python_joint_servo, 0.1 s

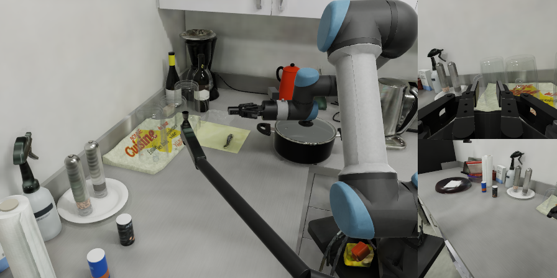R joints -250 -48 91 -49 1 -164, 559 -420 218, 94 33 0, 33 -93 -16, 26. Camera 274 667 754, 28 -81 -51, -94 -33 0
arm.servo_j([-4.362, -0.841, 1.583, -0.853, 0.012, -2.870])
arm.gripper.move(0.026)

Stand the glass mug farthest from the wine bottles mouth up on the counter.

arm.servo_j([-4.246, -0.766, 1.521, -0.611, 0.144, -3.203])
